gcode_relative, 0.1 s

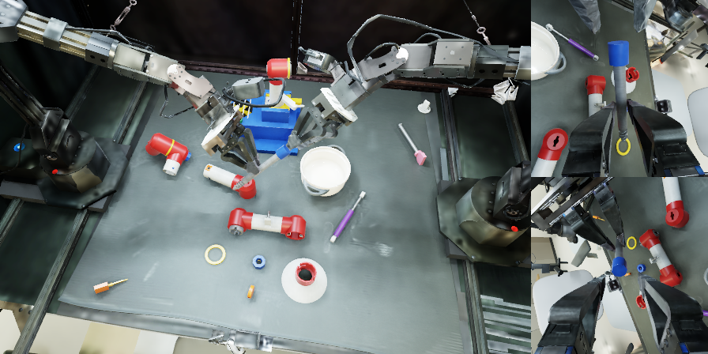R -10 -45 243, -36 70 -62, 57 -36 -74, 38. L -40 28 195, -36 -71 -61, -87 1 50, 12. Camera -426 -59 777, 53 9 -84, 15 -99 -2

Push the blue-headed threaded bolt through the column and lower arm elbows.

T1 G91 G1 X-0.6 Y1.4 Z-0.6 A0.0 B0.0 C0.0 S37.0
T2 G91 G1 X0.0 Y0.0 Z0.0 A0.0 B0.0 C0.0 S0.0
